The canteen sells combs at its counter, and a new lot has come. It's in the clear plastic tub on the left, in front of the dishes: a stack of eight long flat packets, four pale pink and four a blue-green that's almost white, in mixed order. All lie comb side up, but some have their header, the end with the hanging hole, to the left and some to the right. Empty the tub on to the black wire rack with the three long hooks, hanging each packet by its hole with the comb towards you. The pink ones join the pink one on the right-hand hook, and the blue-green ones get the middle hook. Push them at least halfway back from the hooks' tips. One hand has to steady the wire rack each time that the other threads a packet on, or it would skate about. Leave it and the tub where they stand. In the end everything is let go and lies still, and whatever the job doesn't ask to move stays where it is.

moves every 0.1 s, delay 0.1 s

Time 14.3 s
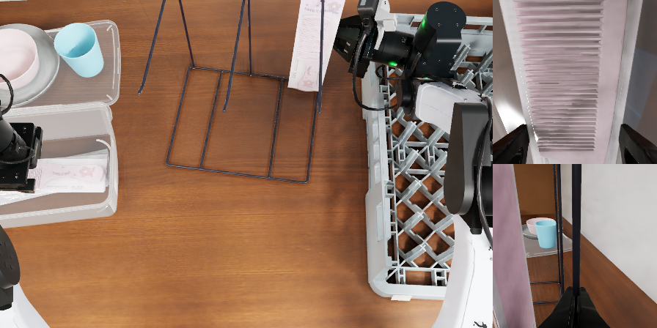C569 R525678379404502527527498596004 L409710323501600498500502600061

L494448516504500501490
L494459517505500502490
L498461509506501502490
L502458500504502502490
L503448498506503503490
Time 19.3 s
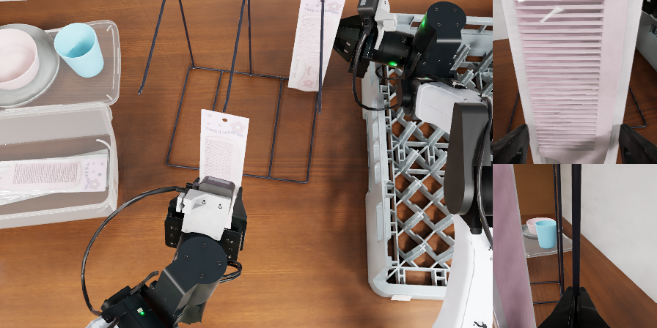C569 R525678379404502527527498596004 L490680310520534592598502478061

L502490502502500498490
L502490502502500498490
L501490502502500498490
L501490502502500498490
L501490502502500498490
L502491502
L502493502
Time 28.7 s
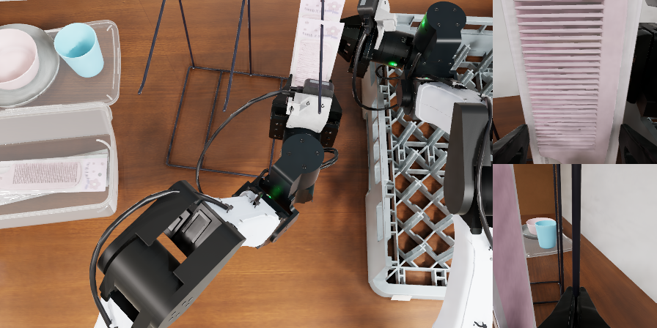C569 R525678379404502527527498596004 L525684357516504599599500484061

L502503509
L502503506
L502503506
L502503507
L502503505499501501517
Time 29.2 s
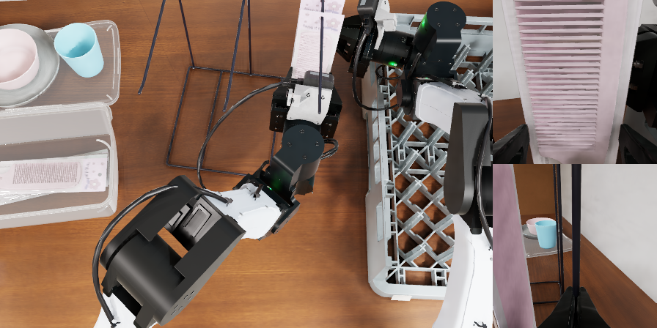C569 R525678379404502527527498596004 L525684360516504599599500484061

L502503503499501500517
L502503501499501500515
L502505500
L501506499
L501506499
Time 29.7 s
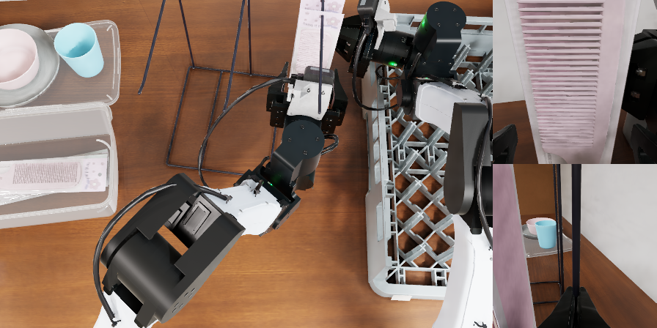C569 R525678379404502527527498596004 L525683362516504599599500484076

L501506499
L501506499
L500505499
L500504500
L500502500
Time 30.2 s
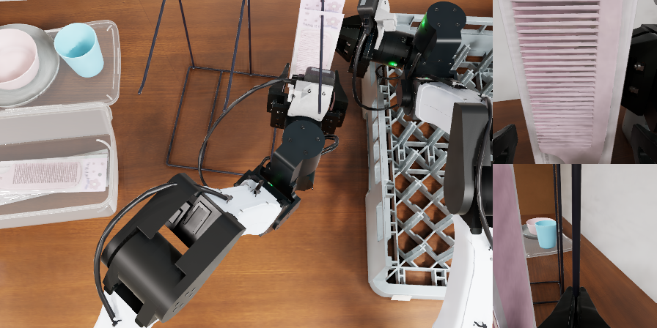C569 R525678379404502527527498596004 L526684361517505598599500483076

hold
hold
hold
L497501486
L494502473
L491502460
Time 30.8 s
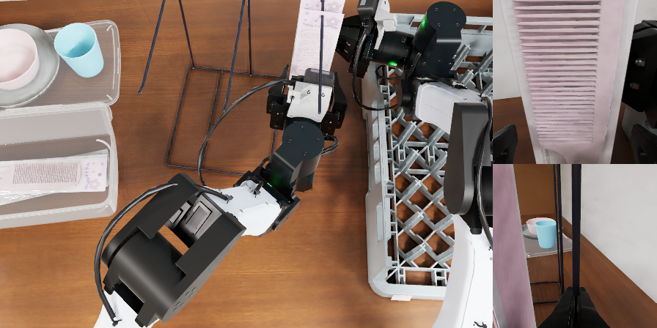C569 R525678379404502527527498596004 L525687360517506598599501483076

L491491454
L494478451503500497500
L495474465504499497500
L487477469501498497500
L478479468499499498500
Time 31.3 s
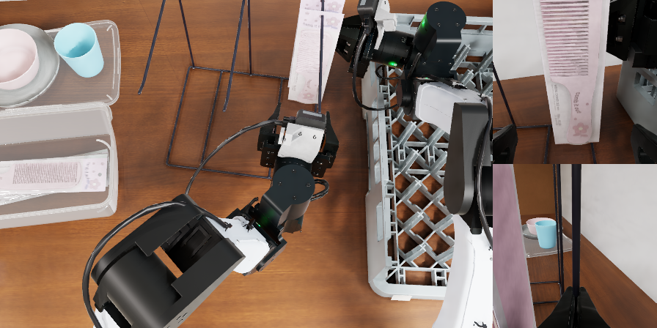C569 R525678379404502527527498596004 L522690345519509598598503481076

L473478462498500498500
L482478472
L481480473499500498500
L476485471497501499500
L470483466496502499500
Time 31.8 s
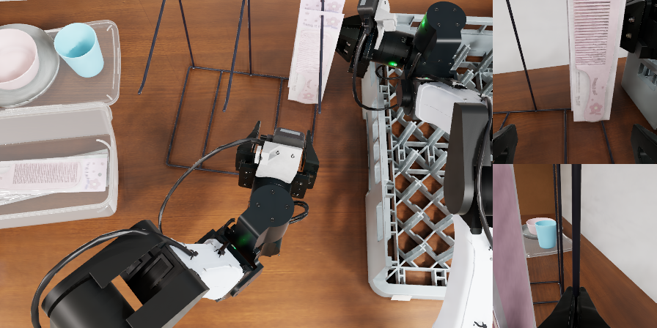C569 R525678379404502527527498596004 L513687335519514597598503481076

L480481475499502497500
L479481477499502497500
L475487475496504500500
L468486470495505501500
L478483480499503498500
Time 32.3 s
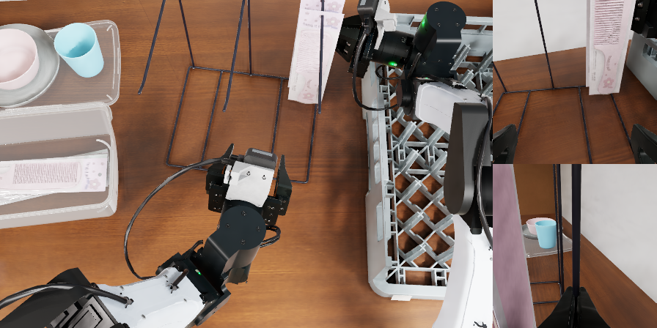C569 R525678379404502527527498596004 L502684324520523595597505478076

L475485485498505499500
L469493485494507504500
L461489483494508505500
L478484488499508501500
L479489490498511503500
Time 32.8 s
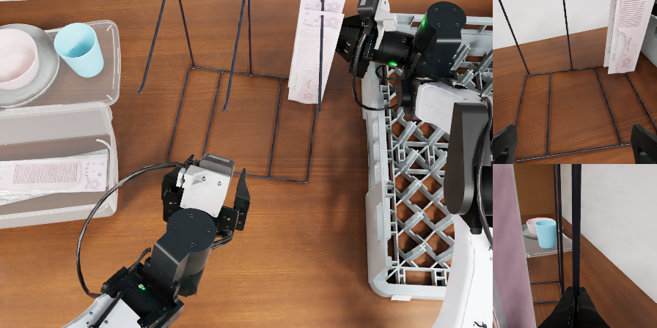C569 R525678379404502527527498596004 L488680318523532592597505474076

L473498491495513508500
L471494491496514509500
L474488492497517509500
L474487493496519510500
L479479496499519508500
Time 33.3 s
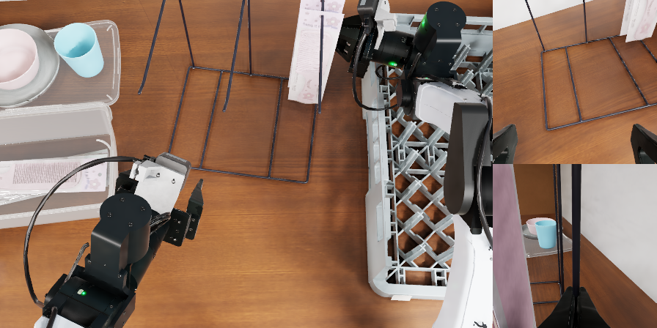C569 R525678379404502527527498596004 L472682315525549583593510466076

L481473497502520507500
L478475497501521509500
L479477497502520509500
L478477499502522510500
L475481499501522511500
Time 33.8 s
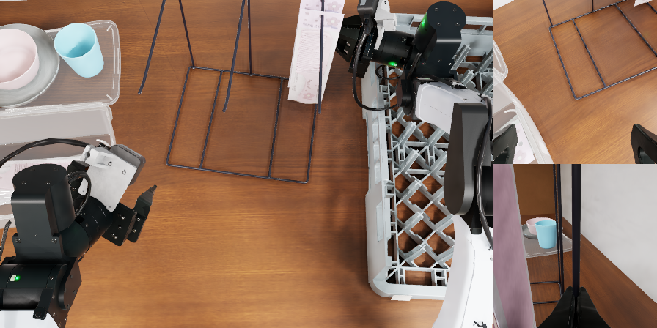C569 R525678379404502527527498596004 L457679313531562572587512452076

L476481501502521511500
L475481502503522512500
L471483502502522514500
L475485504504520513500
L473488507503521514500
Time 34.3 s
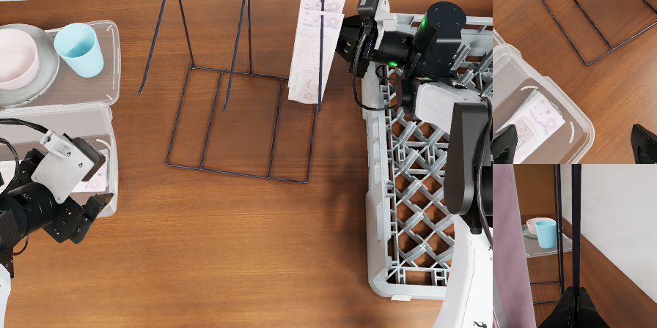C569 R525678379404502527527498596004 L442677311536574557576513436076

L469491507500522516500
L476492507502517513500
L474495508502518515500
L470497507498518516500
L463501511495519519500
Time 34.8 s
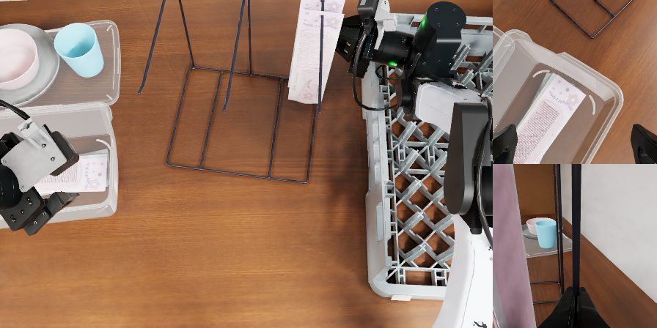C569 R525678379404502527527498596004 L432676313537582544560515421076

L462505512494520521500
L464508512493521521500
L465509513492521521500
L466511513492520521500
L468512513491520521500
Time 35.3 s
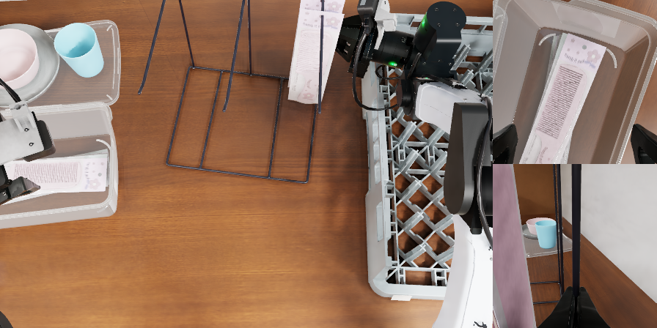C569 R525678379404502527527498596004 L418680318527593524539513409076

L470515513490520521500
L471518514490521521500
L476526512490519519500
L480531509491517516500
L483530507493514514500
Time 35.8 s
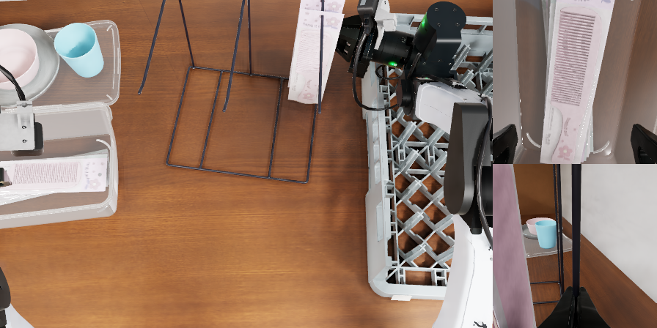C569 R525678379404502527527498596004 L407689323511599506518504402076

L489526507496511510500
L496523503498508507500
L501522499498506504500
L505521496497505502500
L506518497497505501500
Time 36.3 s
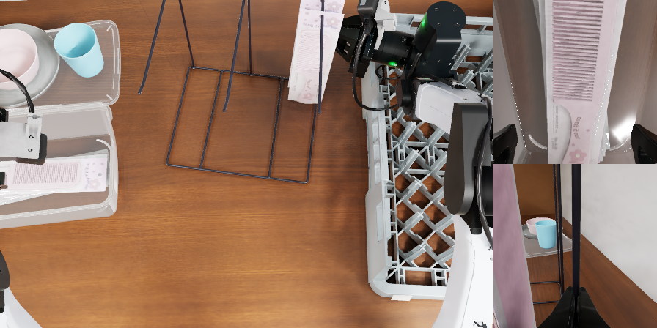C569 R525678379404502527527498596004 L402699325502600502511502401076

L506516498498504501500
L505514498498504501500
L506514498498504501500
L506514498498504501500
L506514497498504501500
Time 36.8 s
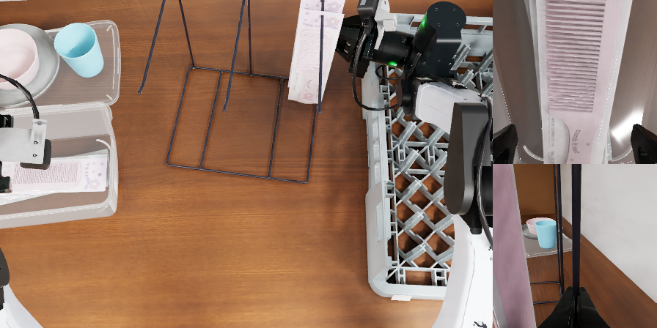C569 R525678379404502527527498596004 L402704325502600502510501401076

L506511497498504501500
L506508498498504501500
L505505498498504501500
L505505499498504501500
L505505499499504502500
L505504499499504502500
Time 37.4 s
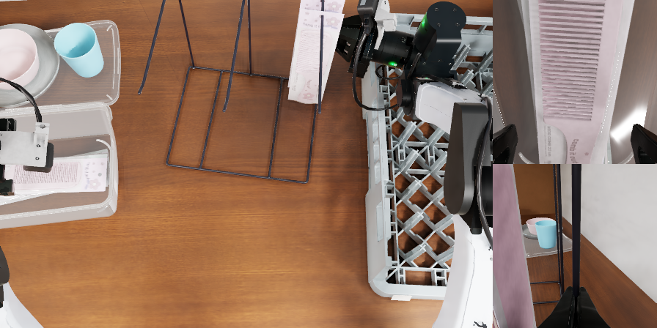C569 R525678379404502527527498596004 L402706325502600501510501400076

L505503498499503501500
L502500499
hold
hold
hold
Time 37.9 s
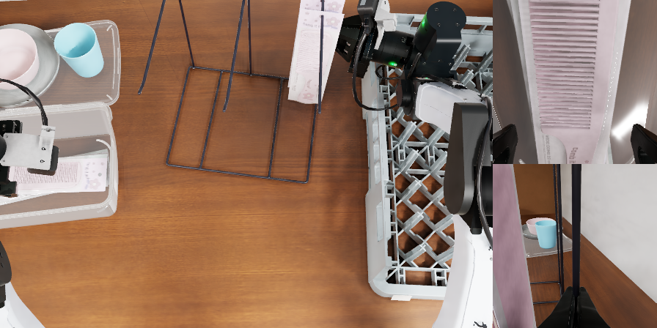C569 R525678379404502527527498596004 L403707324501600499507499400076

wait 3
L502502502501500501500
L504504502501500503500
L505505501501500503500
L503504500
L499503501
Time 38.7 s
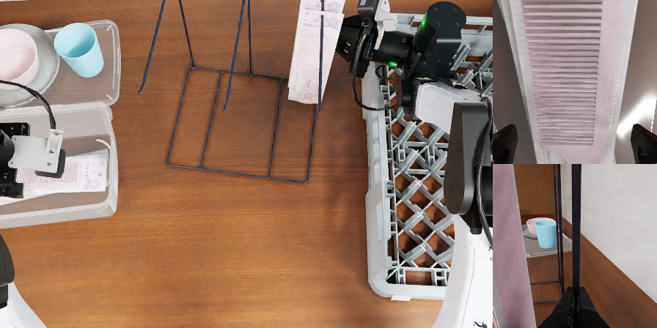C569 R525678379404502527527498596004 L405710325499600500504500400076

L498503501
L498503501
hold
hold
hold
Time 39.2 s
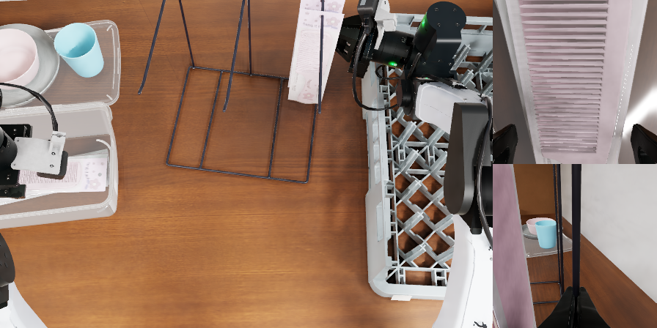C569 R525678379404502527527498596004 L405711325498600501504501400076

hold
L500500499500498500460
L500500499500499500460
L500500500500499500460
L500500500500499500460
L500500500500500500460
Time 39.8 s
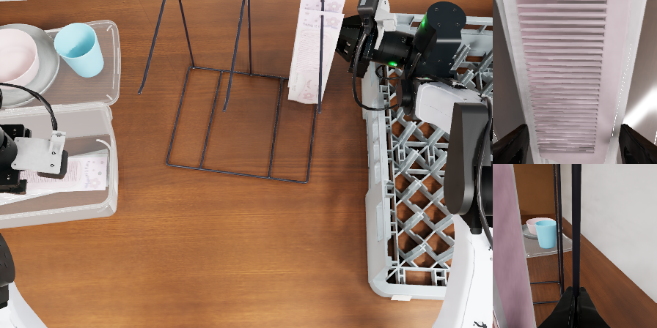C569 R525678379404502527527498596004 L405711325498600500506501400061

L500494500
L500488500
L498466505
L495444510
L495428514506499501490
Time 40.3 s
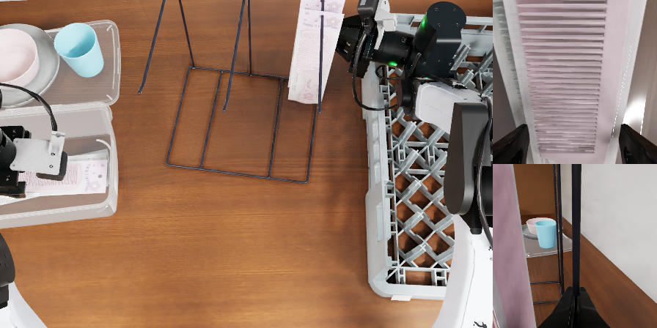C569 R525678379404502527527498596004 L405708323500600496506496400061

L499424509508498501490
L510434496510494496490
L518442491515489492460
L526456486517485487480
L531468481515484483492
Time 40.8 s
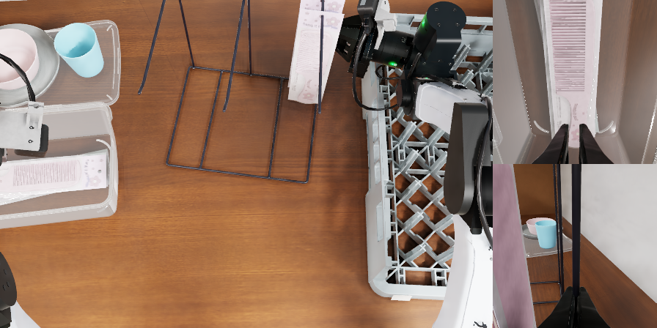C569 R525678379404502527527498596004 L408684322502600504512504401005

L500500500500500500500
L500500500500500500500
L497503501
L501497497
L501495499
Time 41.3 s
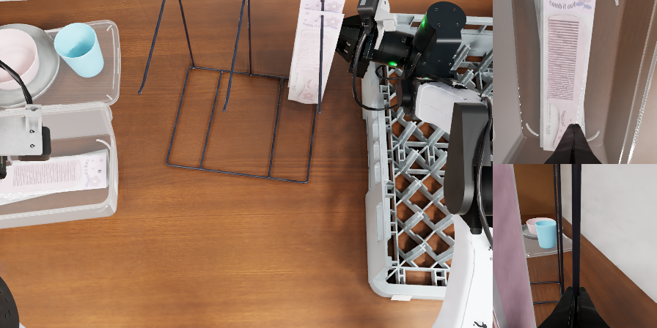C569 R525678379404502527527498596004 L411682319506599508519507402000

L501494499
L500494500
L500494500
L499499501502501500514
L498505503501502501509
L496515504500503501518
L494522505498503501511
L493528504496503501520
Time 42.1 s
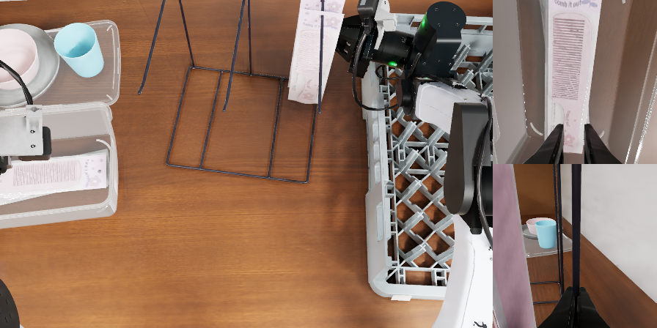C569 R525678379404502527527498596004 L410683320505599511518510402018

L492532505495503502514
L492537504494504502521
L491538503493504502515
L492535502493504501521
L493532502494503501514
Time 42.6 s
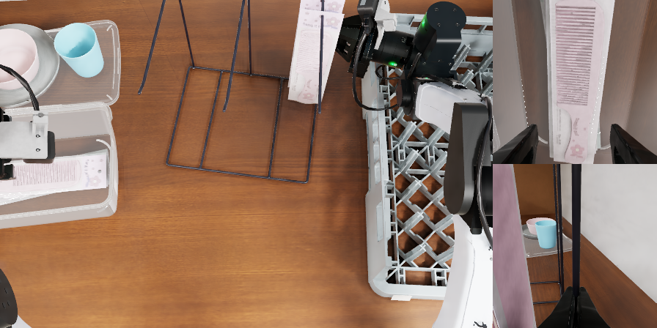C569 R525678379404502527527498596004 L408692323502600510514509401053

L494528501495503501507
L495522499495502501500
L496520499495502500514
L496520499495502500514
L496521500495502500507
